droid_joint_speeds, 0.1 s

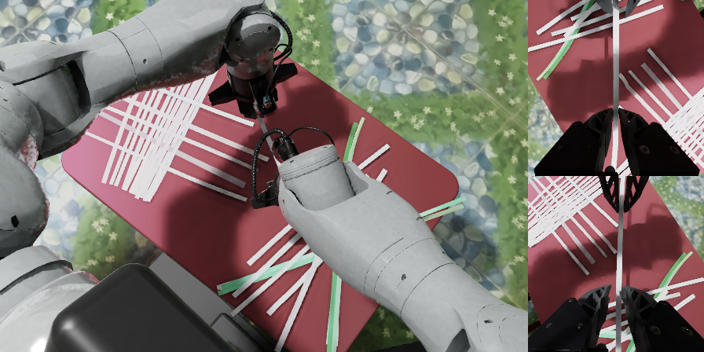R joints -40 -88 -16 -68 75 41 -18, 305 136 93, 13 28 -95, 91 -42 0, 19. L joints 66 -55 -50 -62 41 -17 -69, 373 269 82, -7 -16 -99, -90 44 -1, 7. Camera 98 1 1040, 20 18 -96, 68 -74 0

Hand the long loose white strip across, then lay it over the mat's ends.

[-0.30, 0.53, 0.41, -0.93, 0.70, 0.27, -1.38, 0.75, 0.13, 0.36, -0.09, 0.09, -0.29, 0.00, 0.46, 1.00]
